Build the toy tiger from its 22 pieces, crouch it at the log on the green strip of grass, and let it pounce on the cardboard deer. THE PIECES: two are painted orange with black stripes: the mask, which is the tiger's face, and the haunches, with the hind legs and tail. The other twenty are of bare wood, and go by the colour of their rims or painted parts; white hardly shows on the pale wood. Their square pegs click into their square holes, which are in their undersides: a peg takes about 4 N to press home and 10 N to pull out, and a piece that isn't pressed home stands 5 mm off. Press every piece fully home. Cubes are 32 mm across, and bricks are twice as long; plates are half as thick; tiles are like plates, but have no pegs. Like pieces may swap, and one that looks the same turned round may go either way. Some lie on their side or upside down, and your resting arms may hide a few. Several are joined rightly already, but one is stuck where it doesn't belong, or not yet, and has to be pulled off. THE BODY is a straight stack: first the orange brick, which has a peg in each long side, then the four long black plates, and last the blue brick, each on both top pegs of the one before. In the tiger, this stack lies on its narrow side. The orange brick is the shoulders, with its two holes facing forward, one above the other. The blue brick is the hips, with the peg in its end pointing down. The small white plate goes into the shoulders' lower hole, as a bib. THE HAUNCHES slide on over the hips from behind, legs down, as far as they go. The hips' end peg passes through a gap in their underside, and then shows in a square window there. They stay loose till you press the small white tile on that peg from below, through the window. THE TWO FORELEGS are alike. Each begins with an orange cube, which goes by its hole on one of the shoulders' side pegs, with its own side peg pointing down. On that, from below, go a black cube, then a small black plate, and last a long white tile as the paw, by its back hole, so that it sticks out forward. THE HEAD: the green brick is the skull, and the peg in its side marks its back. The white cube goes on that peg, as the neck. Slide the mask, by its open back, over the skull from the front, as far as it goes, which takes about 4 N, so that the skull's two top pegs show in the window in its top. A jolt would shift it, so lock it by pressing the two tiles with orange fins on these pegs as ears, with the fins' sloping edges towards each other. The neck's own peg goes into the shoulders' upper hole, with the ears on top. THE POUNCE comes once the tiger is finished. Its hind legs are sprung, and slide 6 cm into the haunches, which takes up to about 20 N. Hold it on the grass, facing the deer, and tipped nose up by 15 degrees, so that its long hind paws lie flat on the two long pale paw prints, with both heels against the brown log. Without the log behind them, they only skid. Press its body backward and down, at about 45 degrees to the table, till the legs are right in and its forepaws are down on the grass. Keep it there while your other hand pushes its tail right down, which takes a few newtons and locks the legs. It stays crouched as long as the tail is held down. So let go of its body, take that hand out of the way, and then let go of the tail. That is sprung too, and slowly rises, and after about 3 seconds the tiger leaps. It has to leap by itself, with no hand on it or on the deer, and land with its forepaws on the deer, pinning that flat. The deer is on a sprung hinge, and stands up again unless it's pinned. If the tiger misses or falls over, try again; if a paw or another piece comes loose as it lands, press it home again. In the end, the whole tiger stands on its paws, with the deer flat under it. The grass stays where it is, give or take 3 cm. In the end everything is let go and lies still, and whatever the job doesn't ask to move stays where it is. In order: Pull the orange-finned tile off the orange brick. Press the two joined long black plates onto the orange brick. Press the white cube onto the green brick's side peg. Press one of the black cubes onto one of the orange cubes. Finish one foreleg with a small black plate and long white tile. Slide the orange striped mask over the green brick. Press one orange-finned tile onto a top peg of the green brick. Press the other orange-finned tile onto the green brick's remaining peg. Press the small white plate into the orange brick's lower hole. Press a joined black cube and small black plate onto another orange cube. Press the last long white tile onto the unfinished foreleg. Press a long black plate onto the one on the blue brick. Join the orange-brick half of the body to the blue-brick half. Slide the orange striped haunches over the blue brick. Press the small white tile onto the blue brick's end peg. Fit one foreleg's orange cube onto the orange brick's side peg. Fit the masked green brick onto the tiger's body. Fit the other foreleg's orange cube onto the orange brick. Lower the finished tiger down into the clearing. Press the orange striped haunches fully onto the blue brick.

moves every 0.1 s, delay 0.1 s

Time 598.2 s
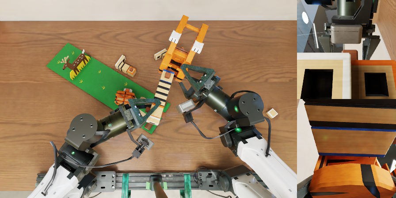C571 R521620311423488563502401483074 L508623288590500544495599509063

R477499486500485498490 L497500507500495500490
R475498486500485498490 L499501505500496500490
R475497485500485498490 L501502503500498500490
R474497484500484498490 L503503500499500500490
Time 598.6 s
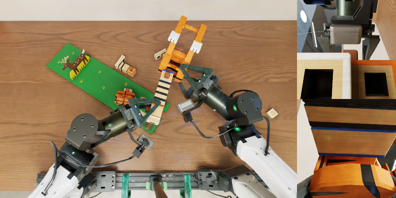C571 R520621311423489563501401484074 L508623288589501545495599509063

R475496484501483498490 L502502500
R477495484501481498490 L502502501
R481495486502482498490 L501501502
R485494490502484498490
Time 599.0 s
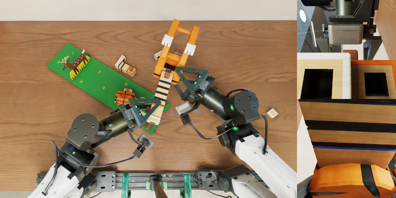C571 R517622309419490558502401485074 L508623288589501545494599508063

R487494491501484498490 L500499502500499500490
R490493493501486498490 L499498503501498499490
R495492496501492499490 L500497501
R498490498501497500490 L500496499501501499490
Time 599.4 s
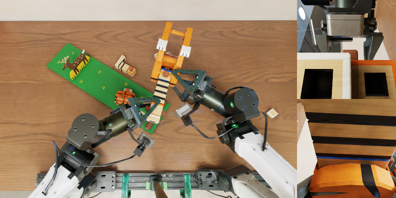C571 R515622307414490550502401485074 L507623289588501547494599508063

R497498497500497500490 L499490499503500498490
R495504494498495499490 L498482499506499497490
R494509493497494498490 L498478499507499496490
R494513492496494498490 L497474500508498496490
